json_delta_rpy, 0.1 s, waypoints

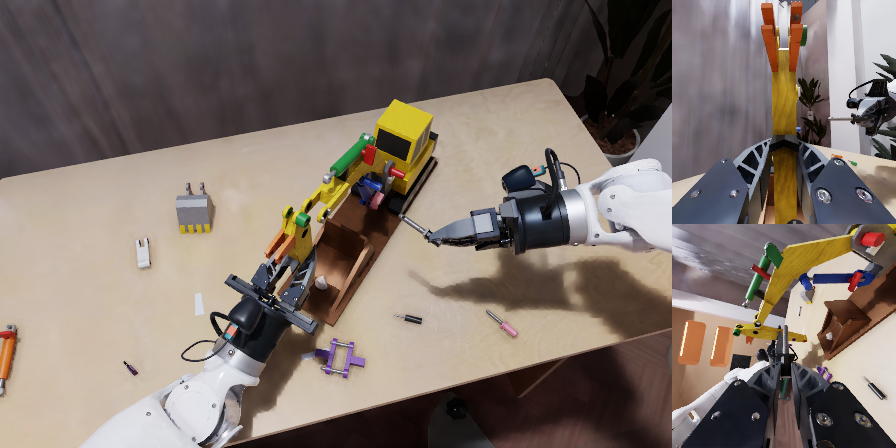R 405 -162 205, 20 95 -24, 19 -27 -94, 11. L 450 22 168, 68 -68 26, -71 -70 1, 20. Camera 84 62 819, 52 -12 -84, -23 -97 0

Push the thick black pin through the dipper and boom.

{"right": {"position": {"x": -9.7, "y": 48.4, "z": 24.6}, "rotation": {"roll": 10.7, "pitch": 7.2, "yaw": 7.1}, "grip": 0.00}, "left": {"position": {"x": -0.3, "y": -0.1, "z": -0.4}, "rotation": {"roll": -0.1, "pitch": 0.0, "yaw": 0.0}, "grip": 0.00}}
